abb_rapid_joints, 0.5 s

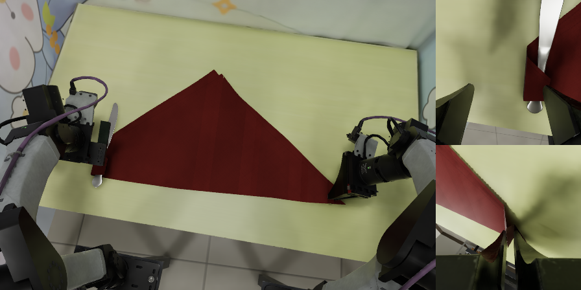R joints -20 115 71 -60 -24 -25, 267 -259 16, -6 45 -89, 4 -89 -45, 9. L joints 27 86 49 -32 0 26, 252 364 44, 31 15 -94, 4 -99 -15, 87. Camera 88 -3 802, 30 6 -95, 18 -98 0
T_ROB_R: MoveAbsJ [-19.8,114.7,71.2,-59.7,-23.6,-25.4], vmax, fine, tool0;
T_ROB_R: g_MoveTo 8.7;
T_ROB_L: MoveAbsJ [26.7,86.4,48.8,-32.0,0.1,25.8], vmax, fine, tool0;
T_ROB_L: g_MoveTo 87.0;

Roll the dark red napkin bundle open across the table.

T_ROB_R: MoveAbsJ [-20.4,114.6,71.4,-58.7,-23.2,-25.4], vmax, fine, tool0;
T_ROB_R: g_MoveTo 0.0;
T_ROB_L: MoveAbsJ [20.7,84.1,42.7,-27.6,-2.7,19.6], vmax, fine, tool0;
